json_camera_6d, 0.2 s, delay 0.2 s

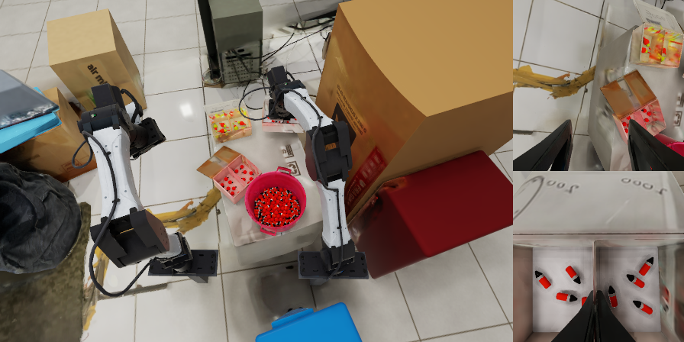R 98 -205 1047, 7 5 100, 100 3 -8, 2. L -290 -83 812, 13 4 99, 88 -47 -9, 51. Camera 914, -2 -47 -88
{"right": {"position": [0.098, -0.205, 1.047], "rotation": [0.036, -0.998, 0.051, 0.997, 0.032, -0.077], "gripper": 0.002}, "left": {"position": [-0.290, -0.083, 0.812], "rotation": [-0.465, -0.881, 0.094, 0.876, -0.472, -0.093], "gripper": 0.051}}

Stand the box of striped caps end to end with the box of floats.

{"right": {"position": [0.066, -0.221, 1.085], "rotation": [-0.212, -0.975, 0.064, 0.974, -0.206, 0.091], "gripper": 0.000}, "left": {"position": [-0.290, -0.083, 0.812], "rotation": [-0.466, -0.880, 0.094, 0.876, -0.474, -0.093], "gripper": 0.050}}
